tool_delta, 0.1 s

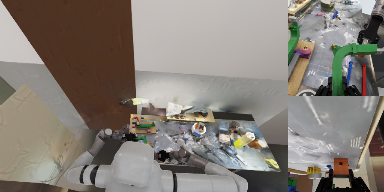R 147 1157 323, -68 71 18, -25 0 -97, 32. L -42 1088 442, 89 45 2, 11 -18 -98, 20. Camera 1193, 2 76 65, 100 -2 0

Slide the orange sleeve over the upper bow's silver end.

R498500500500499500484 L500500500500500500487
